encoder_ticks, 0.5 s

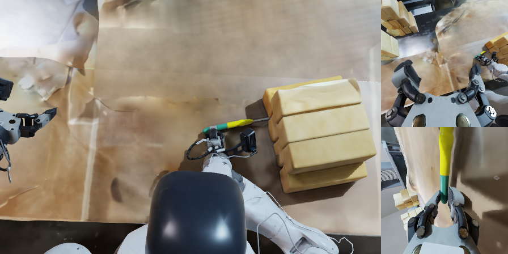R joints -67 -66 35 -113 57 39 -66, 431 -61 26, 78 4 -63, -61 -21 -77, 17. L joints 10 17 -66 -121 -27 11 -70, 355 354 507, 80 -20 -57, -25 -97 -1, 120. Camera 68 -7 1458, 25 1 -97, 5 -100 0
1284,1297,2451,766,2697,2488,1293,17,2164,2242,1302,669,1736,2175,1250,120

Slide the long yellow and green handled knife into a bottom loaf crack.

1283,1318,2461,760,2701,2485,1306,0,2164,2242,1302,669,1736,2175,1250,120
